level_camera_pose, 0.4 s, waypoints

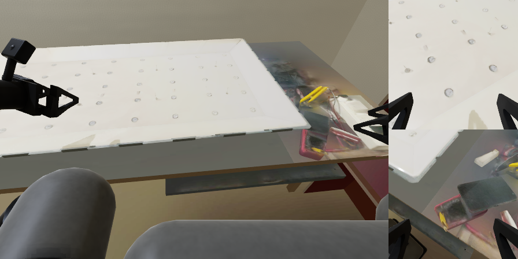R 455 346 370, -49 61 63, 79 0 61, 89. L -335 286 394, 31 57 76, 92 0 -38, 89. Base. Camera 544, 0 72 70, 100 0 0
R614587343451561563579500561089 L416572349531557576592500462089 B500500500

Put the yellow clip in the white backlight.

B520504498
